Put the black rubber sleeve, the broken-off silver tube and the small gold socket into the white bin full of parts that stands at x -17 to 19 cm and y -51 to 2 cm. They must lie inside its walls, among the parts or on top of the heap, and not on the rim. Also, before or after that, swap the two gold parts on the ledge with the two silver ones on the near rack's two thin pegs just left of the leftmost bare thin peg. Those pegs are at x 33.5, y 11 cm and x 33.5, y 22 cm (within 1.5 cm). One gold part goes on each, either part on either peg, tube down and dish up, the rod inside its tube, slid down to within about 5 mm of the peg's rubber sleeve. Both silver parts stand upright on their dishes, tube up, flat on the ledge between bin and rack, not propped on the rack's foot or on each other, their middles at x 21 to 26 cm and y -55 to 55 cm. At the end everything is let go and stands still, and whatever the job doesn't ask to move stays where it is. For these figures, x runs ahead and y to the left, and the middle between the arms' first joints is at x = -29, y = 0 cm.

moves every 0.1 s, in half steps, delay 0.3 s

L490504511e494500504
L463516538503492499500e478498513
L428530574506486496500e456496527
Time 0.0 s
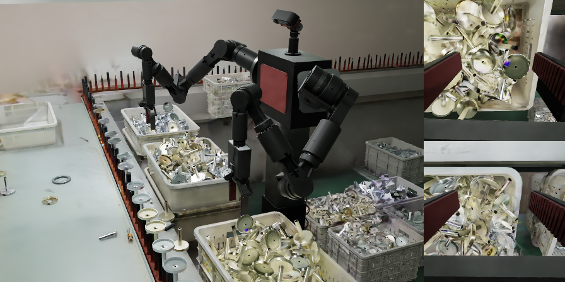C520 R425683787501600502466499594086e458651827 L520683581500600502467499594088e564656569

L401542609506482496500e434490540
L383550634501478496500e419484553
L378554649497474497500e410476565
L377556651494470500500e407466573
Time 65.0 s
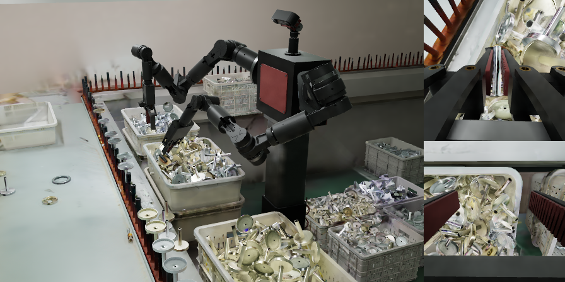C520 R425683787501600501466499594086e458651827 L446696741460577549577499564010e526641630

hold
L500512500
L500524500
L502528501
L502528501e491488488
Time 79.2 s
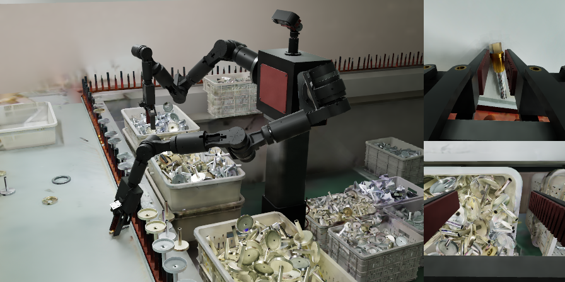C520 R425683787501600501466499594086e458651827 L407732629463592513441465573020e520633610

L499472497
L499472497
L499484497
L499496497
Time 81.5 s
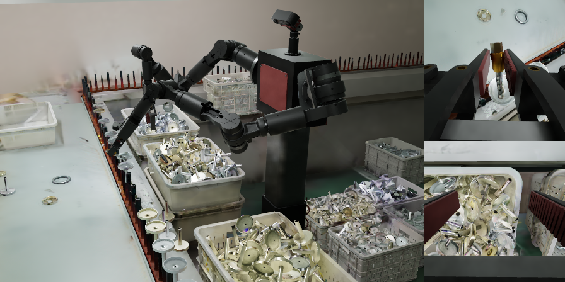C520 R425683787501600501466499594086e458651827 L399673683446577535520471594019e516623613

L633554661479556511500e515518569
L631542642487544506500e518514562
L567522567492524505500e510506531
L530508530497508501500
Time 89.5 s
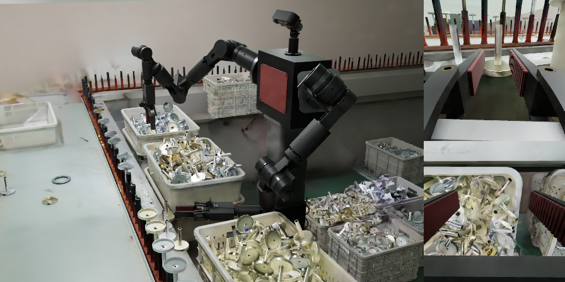C520 R425683787501600501466499594086e458651827 L463728662400500499499500600034e547663617

L487498502
L476498502
L471496502
L471496502e506502494
L478498501e512506491
L480498497
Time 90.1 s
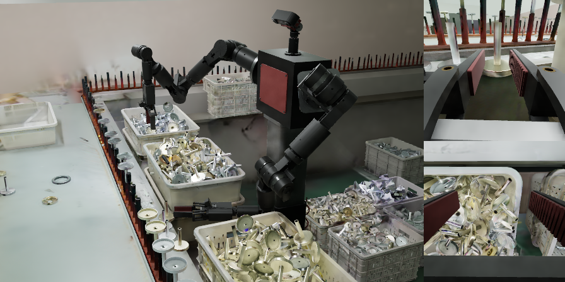C520 R425683787501600501466499594086e458651827 L460728662400500500500500600034e547663617

L477498500
L472498500
L470496502
L480498501e510506497
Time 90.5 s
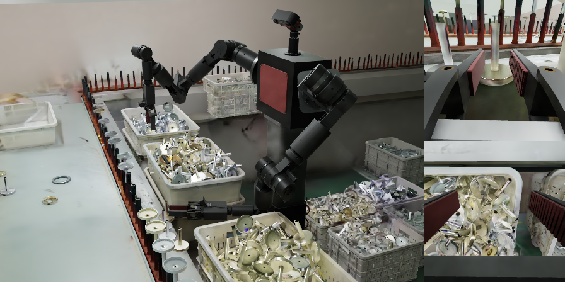C520 R425683787501600501466499594086e458651827 L456728663400500500500499600034e547663617

L491498501500500500495e513508494
L499500497500498500495
L501500498500500500495
L500500500500500500492
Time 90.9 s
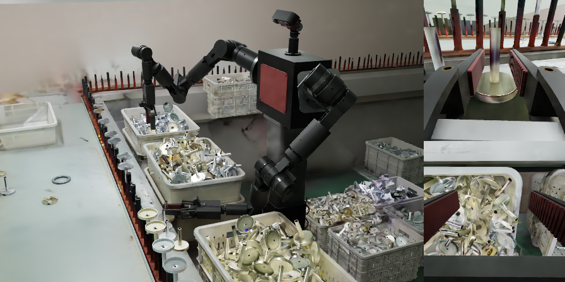C520 R425683787501600501466499594086e458651827 L451727663400500500500499600034e547662617

L498500499499500502492
L500500500500500500492
L500500500498500499492
L500500500500500500492
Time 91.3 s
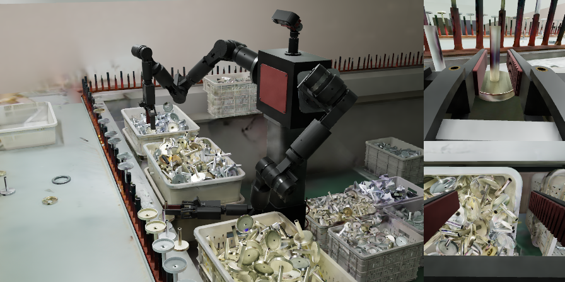C520 R425683787501600501466499594086e458651827 L450727663400499499499500600021e548663616

L500500500500500500492
L500500500500500500494
L500500500500500500495
L500500500500500500495
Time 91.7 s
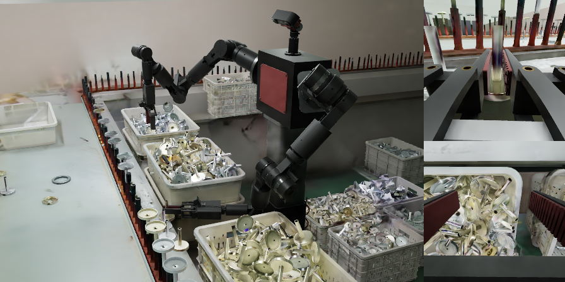C520 R425683787501600501466499594086e458651827 L451727663400499499499500600013e548663616

L501488498500500500506
L501476498
L502478501
L498476495496500501500
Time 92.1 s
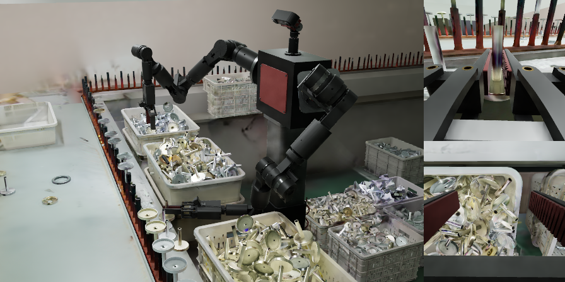C520 R425683787501600501466499594086e458651827 L451727664400500499499500600013e547663616

L496474492491500501500
L495472492491500501500
L496472492490500498500e491490473
L496472492490500498500e491488471
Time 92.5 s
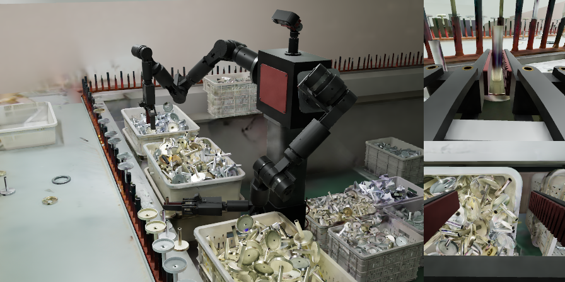C520 R425683787501600501466499594086e458651827 L451722663400500500500503600013e544660612

L497472490491500501500
L496472492491500501500
L495472490485498499500
L494472487477496498500
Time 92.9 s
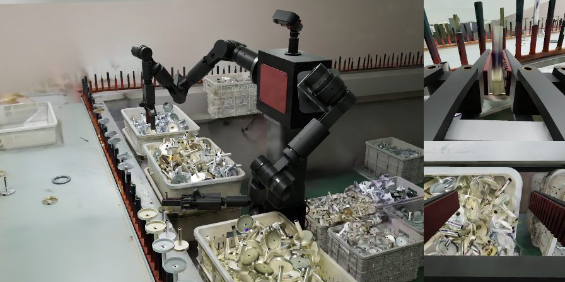C520 R425683787501600501466499594086e458651827 L451716662400500500500511599013e542657607

L494474487477494498500
L493474489477494498500
L495474490475496497500
L496474488477496498500
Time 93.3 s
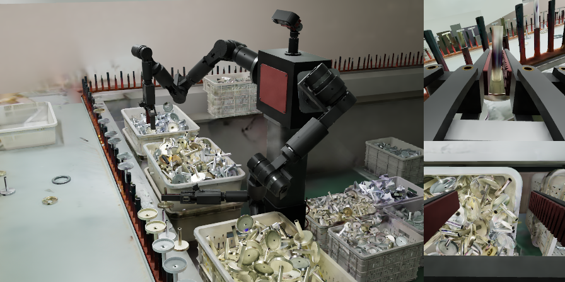C520 R425683787501600501466499594086e458651827 L450710660400501497498527596013e539654604

L494474487477494498500
L493474489477494498500
L495474490479496499500
L495474490477496498500
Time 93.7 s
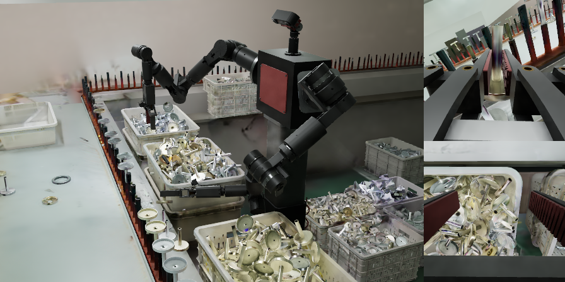C520 R425683787501600501466499594086e458651827 L449705657400502493495545589013e535651603

L494474487475496499500
L493474489477496498500
L495474490477494498500
L496474488475494497500
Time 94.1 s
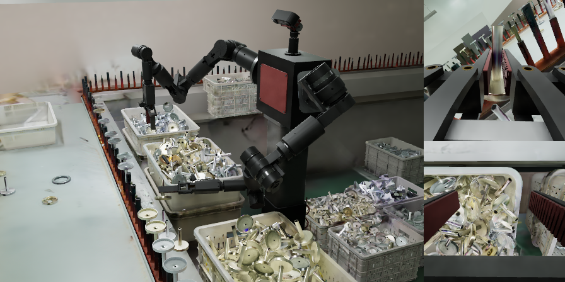C520 R425683787501600501466499594086e458651827 L448700655401502490493560579013e533648603

L495474490477496498500
L495474490477496498500
L495474490475494499500
L495474490477496500500
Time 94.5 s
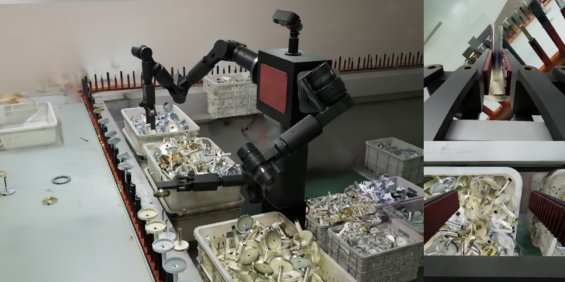C520 R425683787501600501466499594086e458651827 L447694652401501485491574567013e530644603

L498486495441498491500
L499494497404498482500
L497496501398500482500
L499496504398502482500
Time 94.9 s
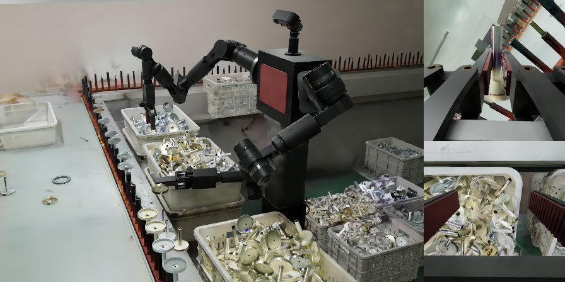C520 R425683787501600501466499594086e458651827 L446690649402500482492592539013e526640605

L499496504398502482500
L499496504398502482500
L497496503397500484500
L497496503397500484500e479458569
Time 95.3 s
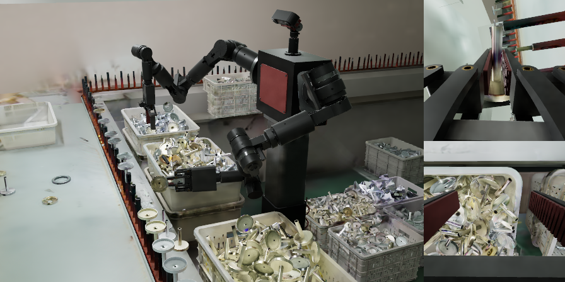C520 R425683787501600501466499594086e458651827 L446690649402500481506595470013e521634611

L500496506444502490500e488472545
L500494506490502498500
L499498502
hold
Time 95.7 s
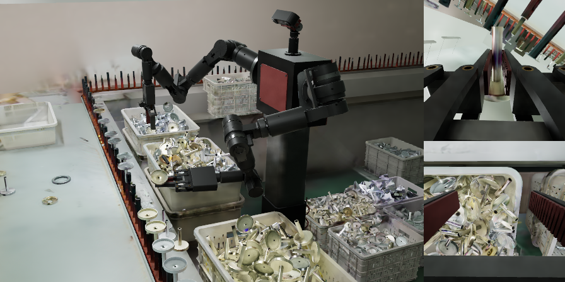C520 R425683787501600501466499594086e458651827 L446690649402500481516549414013e517626622

hold
L494500498496498501500e500502500
L477500492485494499500e499498502
L459498483474490495500e497492503
L445494476465488491500e495488502
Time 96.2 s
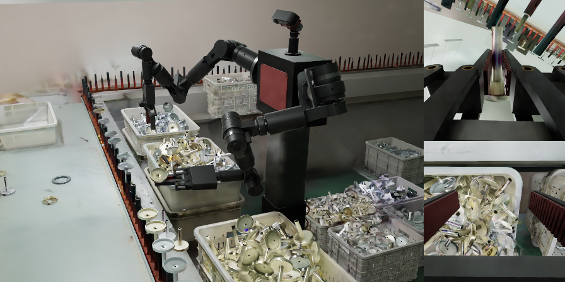C520 R425683787501600501466499594086e458651827 L445689649402499482516546413013e516625624

L436490472463486491500e497490503
L436486470463484491500e497492503
L443486471467486490500e499492504
L455490477476490491500e497492503
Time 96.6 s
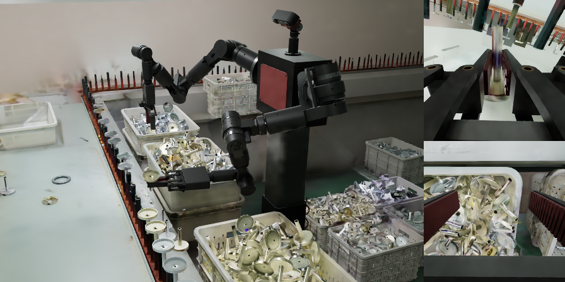C520 R425683787501600501466499594086e458651827 L435689645404500473526521406013e516624624

L471492485487494495500e499496504
L489496494e499500502
hold
hold
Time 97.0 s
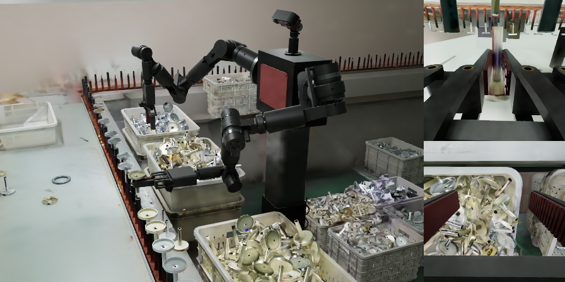C520 R425683787501600501466499594086e458651827 L426687640406500466534501406013e515622624

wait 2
L500502500
L499504502
L499504502
L499504502
L499504502
L501506503
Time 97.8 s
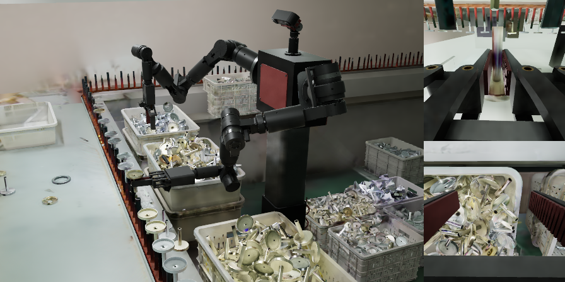C520 R425683787501600501466499594086e458651827 L425686640406500466534501406013e515622625

L501506503
L501506503
L501506503
L501506503
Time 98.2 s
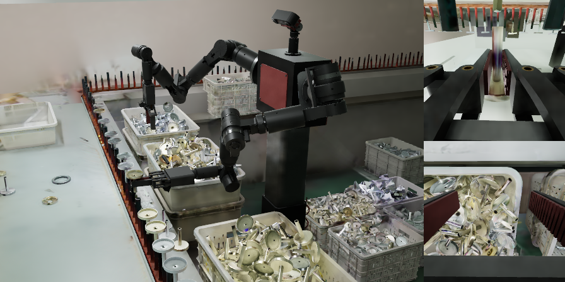C520 R425683787501600501466499594086e458651827 L425687640406499466534501406013e515622625

L499506502
L499504502
hold
hold
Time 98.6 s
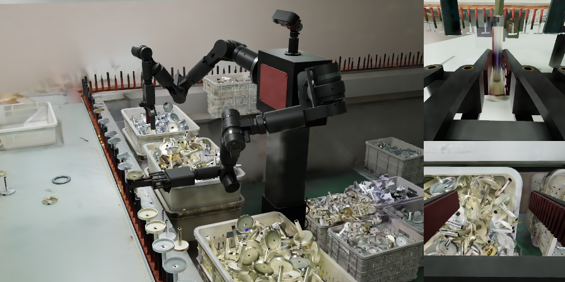C520 R425683787501600501466499594086e458651827 L425688641406500466534501406013e516623626

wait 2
L503504499
L503506499
L500506500
L500504500
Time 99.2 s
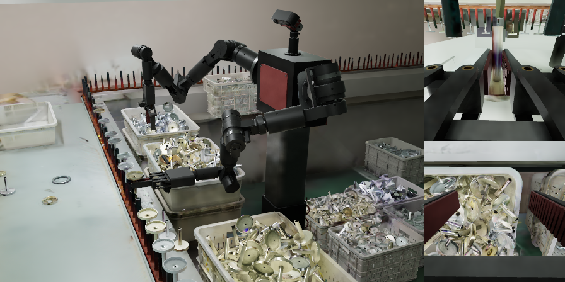C520 R425683787501600501466499594086e458651827 L425688641406500466534501406013e516624626

L502504501
L500504500
L500504500
L500504500
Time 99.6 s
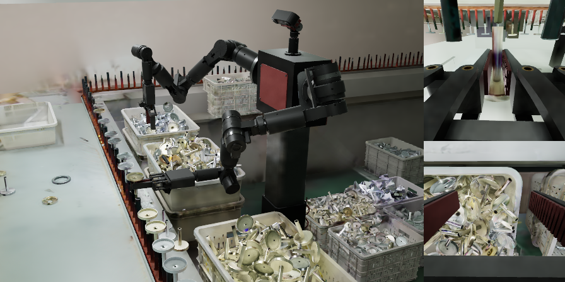C520 R425683787501600501466499594086e458651827 L425690641406500466534500406013e516625626

L500506500
L500506500
L500506500
L500504500
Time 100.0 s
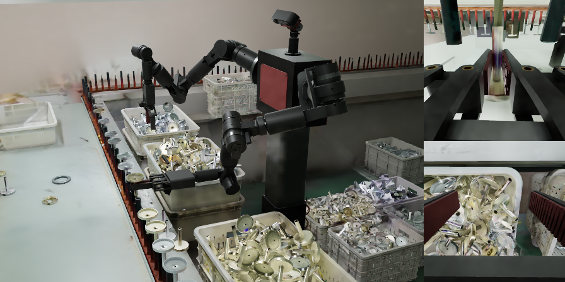C520 R425683787501600501466499594086e458651827 L425690641406500466534500406013e516625627

L500504500
hold
hold
hold
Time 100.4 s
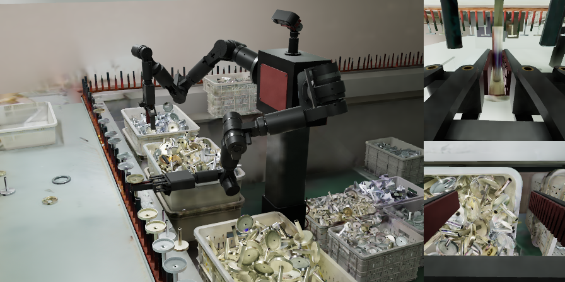C520 R425683787501600501466499594086e458651827 L425691641406500466534500406013e517626627

hold
L500508500
L500518500
L500522500
L500522500
L499520502
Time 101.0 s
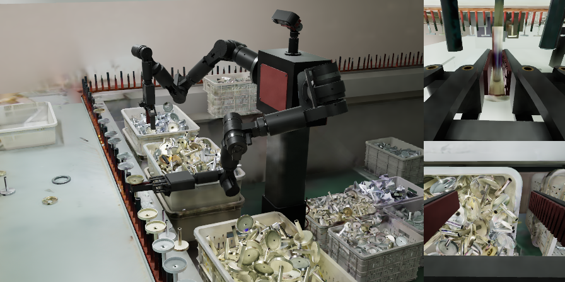C520 R425683787501600501466499594086e458651827 L425693641406500466534501406013e518628627

L499520502
L500514500500500500523
L502508501500500500523
L502502501500500500518
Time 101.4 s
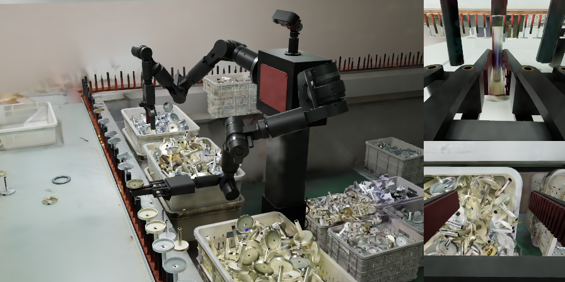C520 R425683787501600501466499594086e458651827 L425697640406499465535500406013e519631629

L500500500500500500505
hold
hold
hold
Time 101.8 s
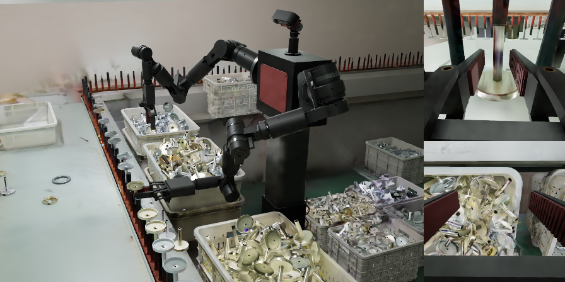C520 R425683787501600501466499594086e458651827 L425698641406500466534500406034e520632629

L511500504
L523498508
L526500511
L524502511
L523502508
L515500505
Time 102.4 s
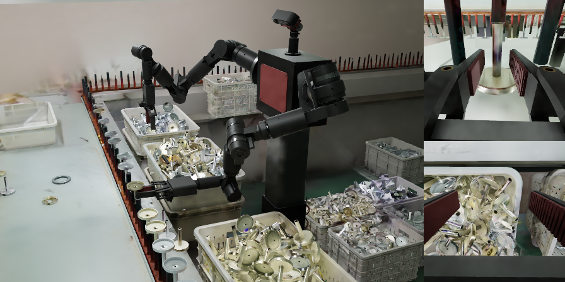C520 R425683787501600501466499594086e458651827 L427698641406499465535500406034e520632630

L515492505
L519486507
L519482507
L519482507
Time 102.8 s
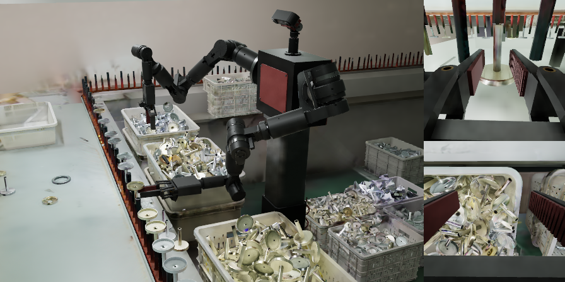C520 R425683787501600501466499594086e458651827 L432698643406499466534500406034e520632630

L519482507e498496489
L521482508e498498489
L518486504
L508494503
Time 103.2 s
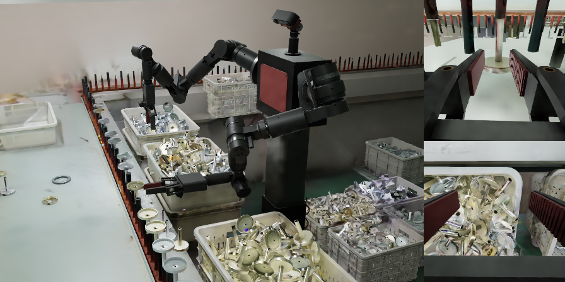C520 R425683787501600501466499594086e458651827 L437694646406500466534500406034e519631630

hold
hold
hold
Le500500500
